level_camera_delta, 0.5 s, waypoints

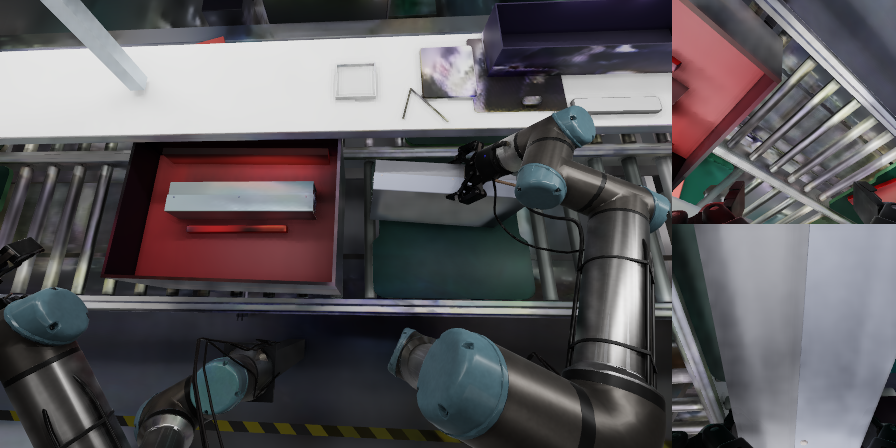R 243 796 344, -49 87 4, -9 0 -100, 86. L -654 576 104, -33 86 39, -76 0 -65, 88. Camera 1037, -6 96 28, 100 7 0

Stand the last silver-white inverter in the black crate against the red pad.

R499494500500500500459 L500500500500500500501
